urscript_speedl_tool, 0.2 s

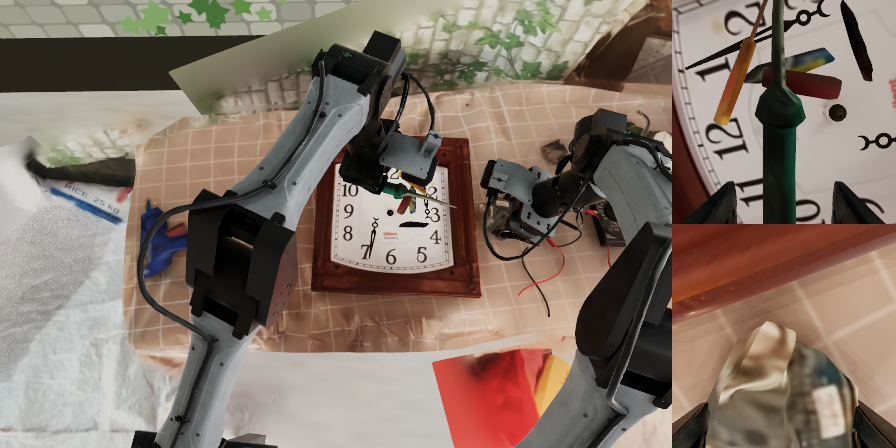R 294 683 306, -33 94 13, 37 0 93, 67. L 72 618 348, 28 96 0, -32 9 -94, 48. Camera 702, 0 92 39, 100 0 0

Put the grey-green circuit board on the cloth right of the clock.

speedl(in_tool([0.000, 0.000, 0.000, 0.00, 0.00, 0.00]), a=5) # right
rq_move(187) # right
speedl(in_tool([0.012, -0.008, 0.053, -0.01, 0.20, 0.03]), a=5) # left
rq_move(151) # left
